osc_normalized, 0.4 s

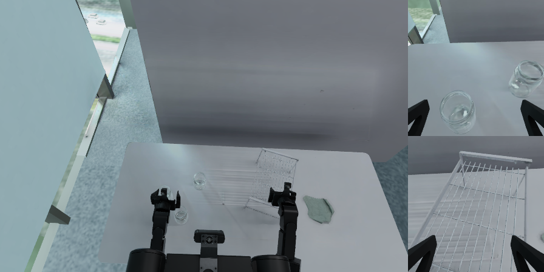R 420 -358 248, 84 -1 -55, -4 -100 -4, 80. L 402 210 215, 91 -3 -40, -4 -100 -1, 99. Camera -83 21 1432, 57 1 -82, 4 -100 1

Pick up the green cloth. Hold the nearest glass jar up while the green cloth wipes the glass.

[-0.061, -0.293, 0.027, 0.002, 0.111, -0.026, -0.53, -0.097, -0.044, -0.045, 0.001, 0.029, -0.016, -0.98]
